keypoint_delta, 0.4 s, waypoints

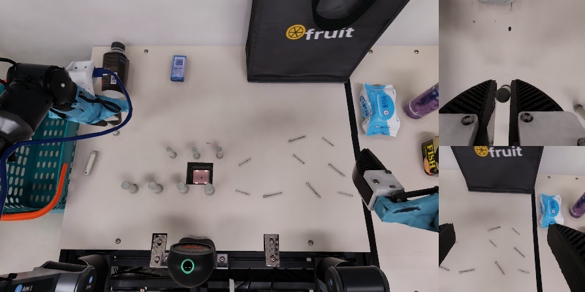R 259 360 90, -1 64 77, 100 -2 3, 96. L -278 596 246, 0 99 16, 100 -1 9, 13. Camera 691, -1 96 29, 100 1 0

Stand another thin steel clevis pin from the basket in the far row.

R500500500500500500500499500 L511498471532493499561496521
